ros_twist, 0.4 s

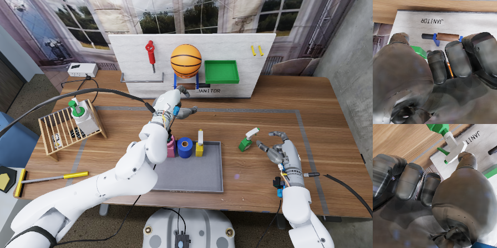R 511 -284 154, 63 50 -59, -56 82 10, 54, tips -62 -129 237, -60 -194 238, -27 -138 139, -6 -140 136, 14 -147 129. L 597 -1 269, 37 -50 -78, 86 50 9, 45, tips -63 129 238, -64 186 239, -27 136 142, -7 138 139, 12 145 130. Camera 152 3 853, 52 1 -85, 2 -100 -1

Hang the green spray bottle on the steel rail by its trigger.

right_twist: {linear: {x: 0.164, y: 0.000, z: 0.158}, angular: {x: -0.08, y: -0.31, z: -0.17}}
right_gripper: {position: 0.052}
right_thumb: {thumb_x: 0.000, thumb_y: 0.000, thumb_z: 0.000}
right_index: {index_x: 0.000, index_y: 0.000, index_z: 0.000}
right_middle: {middle_x: 0.000, middle_y: 0.000, middle_z: 0.000}
right_ring: {ring_x: 0.000, ring_y: 0.000, ring_z: 0.000}
right_little: {little_x: 0.000, little_y: 0.000, little_z: 0.000}
left_twist: {linear: {x: -0.074, y: -0.245, z: -0.101}, angular: {x: -0.29, y: -0.03, z: -0.22}}
left_gripper: {position: 0.044}
left_thumb: {thumb_x: 0.000, thumb_y: 0.000, thumb_z: 0.000}
left_index: {index_x: 0.000, index_y: 0.000, index_z: 0.000}
left_middle: {middle_x: 0.000, middle_y: 0.000, middle_z: 0.000}
left_ring: {ring_x: 0.000, ring_y: 0.000, ring_z: 0.000}
left_little: {little_x: 0.000, little_y: 0.000, little_z: 0.000}
